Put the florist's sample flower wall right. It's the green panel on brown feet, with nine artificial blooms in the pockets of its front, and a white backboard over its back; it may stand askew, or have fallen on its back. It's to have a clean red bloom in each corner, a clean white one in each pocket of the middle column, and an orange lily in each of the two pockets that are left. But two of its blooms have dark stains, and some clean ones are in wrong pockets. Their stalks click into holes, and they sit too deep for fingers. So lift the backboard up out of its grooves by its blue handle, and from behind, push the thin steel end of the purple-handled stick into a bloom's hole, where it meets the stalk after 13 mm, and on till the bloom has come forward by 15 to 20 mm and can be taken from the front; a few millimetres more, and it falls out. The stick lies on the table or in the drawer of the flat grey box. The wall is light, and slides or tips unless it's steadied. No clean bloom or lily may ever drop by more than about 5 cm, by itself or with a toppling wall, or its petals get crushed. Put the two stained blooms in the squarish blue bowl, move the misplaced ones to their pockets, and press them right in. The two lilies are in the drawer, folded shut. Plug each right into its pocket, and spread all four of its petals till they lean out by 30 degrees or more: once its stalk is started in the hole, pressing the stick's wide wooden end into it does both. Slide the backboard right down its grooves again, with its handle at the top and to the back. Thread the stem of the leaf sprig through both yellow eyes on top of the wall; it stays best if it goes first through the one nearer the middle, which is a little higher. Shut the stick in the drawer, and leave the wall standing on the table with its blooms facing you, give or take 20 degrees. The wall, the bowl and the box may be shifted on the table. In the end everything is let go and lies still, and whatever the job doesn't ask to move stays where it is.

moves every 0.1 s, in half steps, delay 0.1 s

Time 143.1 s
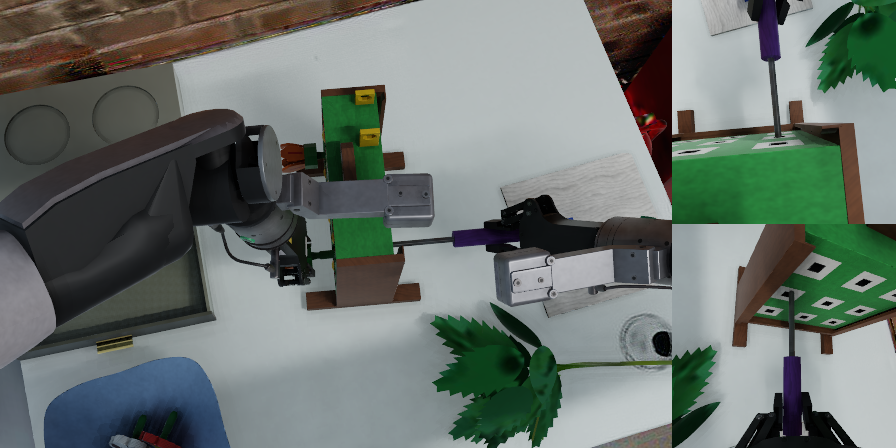C573 R544717315441575530492457590017e639629251 L495721310519598501504500400026e427620261

L514502501
L516502499
L519502497
L521502496
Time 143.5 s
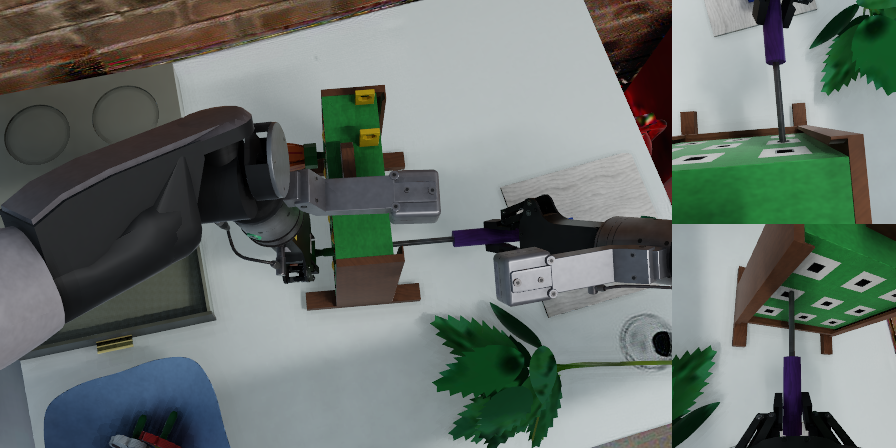C573 R544716315441575530492457590017e639629251 L496721310518598501505500400026e428620262

L523500496
L513500496
L509502496
L507502497
